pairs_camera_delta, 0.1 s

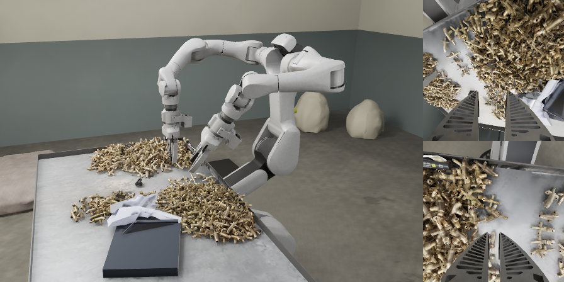R -178 83 1942, 0 94 34, 44 31 -85, 20. L -71 90 1612, -52 71 48, 1 57 -82, 56. Camera 804, 0 -94 -34

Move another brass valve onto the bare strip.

R: position x=+0 y=+17 z=+8 rotation rx=+0.0 ry=+0.1 rz=+0.0 grip=+1 | L: position x=+0 y=+0 z=+0 grip=+1
